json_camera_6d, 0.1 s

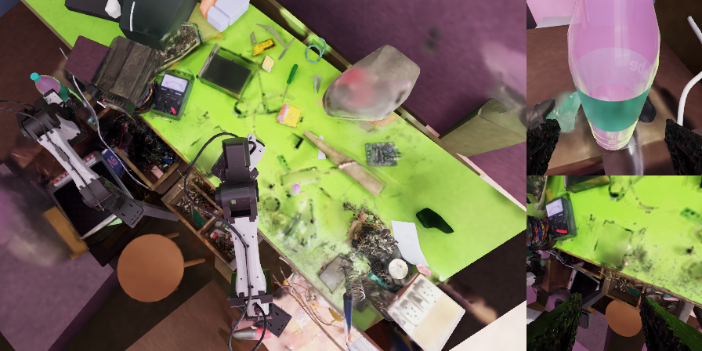R -85 -31 915, -19 -29 94, 80 50 32, 53. L -846 -311 1424, -55 -65 53, 80 -59 9, 93. Camera 1506, 0 -18 -98
{"right": {"position": [-0.085, -0.031, 0.915], "rotation": [0.564, -0.815, -0.134, 0.803, 0.504, 0.317], "gripper": 0.053}, "left": {"position": [-0.846, -0.311, 1.424], "rotation": [-0.253, -0.470, -0.846, 0.799, -0.595, 0.091], "gripper": 0.093}}

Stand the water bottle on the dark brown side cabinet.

{"right": {"position": [-0.084, -0.031, 0.915], "rotation": [0.564, -0.814, -0.136, 0.803, 0.504, 0.318], "gripper": 0.052}, "left": {"position": [-0.848, -0.318, 1.393], "rotation": [-0.240, -0.457, -0.856, 0.799, -0.594, 0.093], "gripper": 0.094}}
